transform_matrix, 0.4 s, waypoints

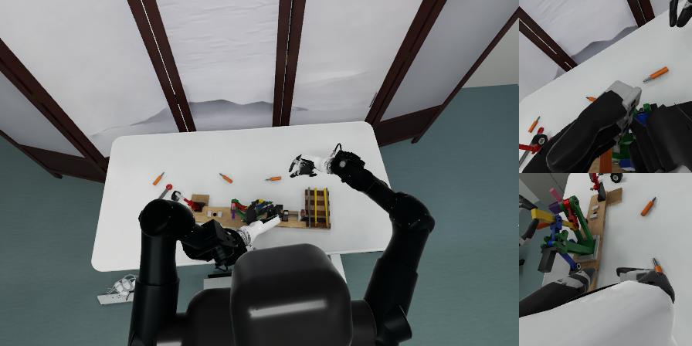R 509 -133 150, -20 84 -50, 92 -2 -39, 22, tips -18 141 185, -14 180 189, -25 143 149, -46 148 144, -68 151 138. L 395 -14 174, 89 16 -43, -10 -85 -52, 15, tips 45 123 189, 45 179 195, 49 130 149, 69 135 140, 89 138 130. Camera -7 12 1143, 47 -3 -88, -7 -100 0
right matrix: 0.341 0.919 -0.198 0.509 0.538 -0.018 0.843 -0.133 0.771 -0.394 -0.500 0.150; gripper: 0.022; thumb: -0.018 0.141 0.185; index: -0.014 0.180 0.189; middle: -0.025 0.143 0.149; ring: -0.046 0.148 0.144; little: -0.068 0.151 0.138
left matrix: 0.446 -0.095 0.890 0.395 -0.506 -0.847 0.163 -0.014 0.739 -0.523 -0.426 0.174; gripper: 0.015; thumb: 0.045 0.123 0.189; index: 0.045 0.179 0.195; middle: 0.049 0.130 0.149; ring: 0.069 0.135 0.140; little: 0.089 0.138 0.130

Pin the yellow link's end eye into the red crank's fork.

right matrix: 0.036 0.992 -0.117 0.567 0.787 0.044 0.616 -0.113 0.616 -0.115 -0.779 0.109; gripper: 0.029
left matrix: 0.445 -0.094 0.890 0.395 -0.505 -0.847 0.163 -0.014 0.739 -0.523 -0.425 0.174; gripper: 0.000; thumb: 0.045 0.122 0.189; index: 0.045 0.178 0.195
